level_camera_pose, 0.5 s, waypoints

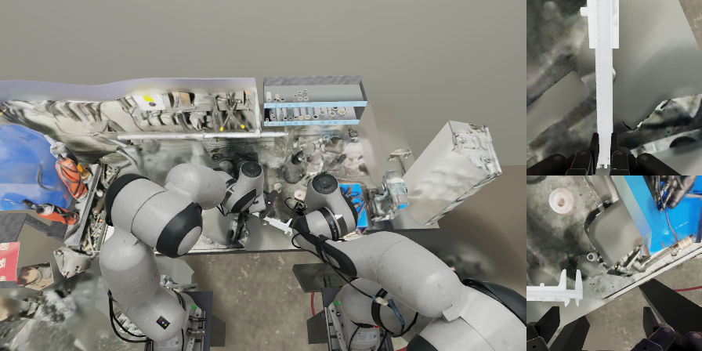R 181 1030 408, 5 100 8, 89 0 -46, 89. L -55 1153 512, -4 100 2, -46 0 -89, 16. Camera 1221, 0 86 51, 100 0 0
R545757352505600508589500454089 L486788378496600502454500411016

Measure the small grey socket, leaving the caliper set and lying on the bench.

R545757352504600508589500454089 L479796380496600502454500411000
